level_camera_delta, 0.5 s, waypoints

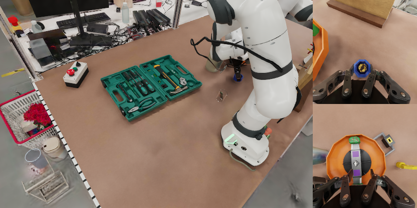R 710 609 1086, -9 99 14, 83 0 56, 62. L 589 723 871, 47 87 -11, -21 -1 -98, 55. Camera 757, 6 76 64, 100 -8 0

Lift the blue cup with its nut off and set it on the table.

R485510488505500503501 L500510503500500500460
